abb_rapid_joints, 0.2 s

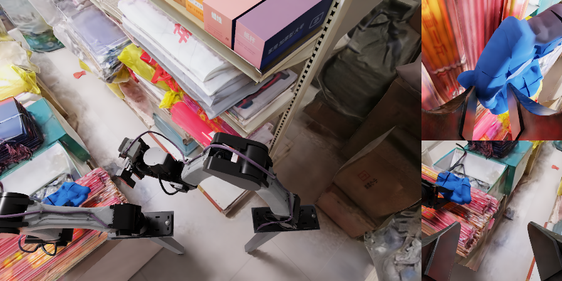R joints 71 122 59 54 2 0, 190 289 23, 36 92 -16, 93 -37 0, 87. L joints 92 147 45 47 38 -50, 115 574 -217, 60 46 -65, 49 43 76, 37. Camera -151 0 795, 47 -1 -88, -4 -100 -2
T_ROB_R: MoveAbsJ [70.5,121.7,58.6,53.7,2.4,0.3], vmax, fine, tool0;
T_ROB_R: g_MoveTo 87.0;
T_ROB_L: MoveAbsJ [91.7,147.1,44.6,46.6,37.9,-49.6], vmax, fine, tool0;
T_ROB_L: g_MoveTo 37.3;

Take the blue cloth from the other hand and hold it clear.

T_ROB_L: MoveAbsJ [92.0,145.1,43.9,44.7,37.1,-48.3], vmax, fine, tool0;
T_ROB_L: g_MoveTo 0.0;
